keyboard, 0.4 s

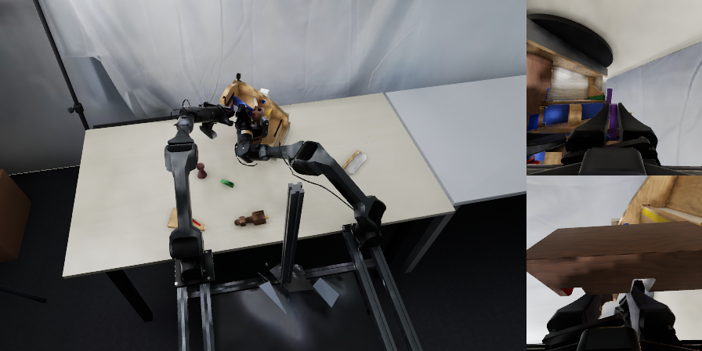R -79 952 1086, -10 0 99, -1 100 0, 36. L -134 1012 1146, 65 44 62, -69 0 73, 11. Camera 1146, 0 78 63, 100 0 0

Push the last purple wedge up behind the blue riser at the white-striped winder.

R> x12 L> r6 x11
